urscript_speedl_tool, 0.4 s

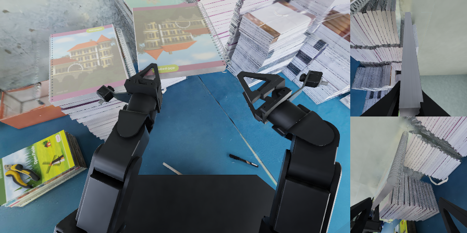R 175 297 256, -53 12 84, 49 85 19, 99. L -53 279 290, 18 -5 98, 0 -100 -5, 18. Base. Camera 784, 0 87 49, 100 0 0

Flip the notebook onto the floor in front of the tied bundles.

speedl(in_tool([-0.041, -0.057, 0.054, 0.07, 0.18, 0.48]), a=5) # right
rq_move(2) # right
speedl(in_tool([0.000, 0.002, 0.001, -0.01, 0.00, 0.01]), a=5) # left
rq_move(255) # left
set_base([0.000, 0.000, 0.000])
